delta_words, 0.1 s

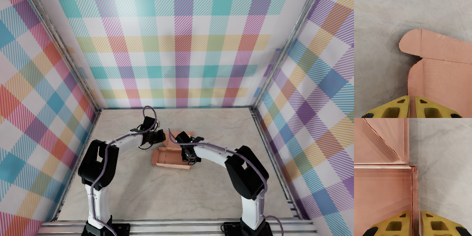R 69 825 396, 2 96 28, 100 0 -8, 6. L -93 800 515, 41 80 44, 89 -46 0, 3. Camera 860, -1 77 64, 100 1 0

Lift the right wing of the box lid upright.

R left 2 down 7 near 5 tipnear 1 ccw 1 close 6 L right 8 up 10 near 8 tipaway 4 cw 1 tipleft 7 close 3
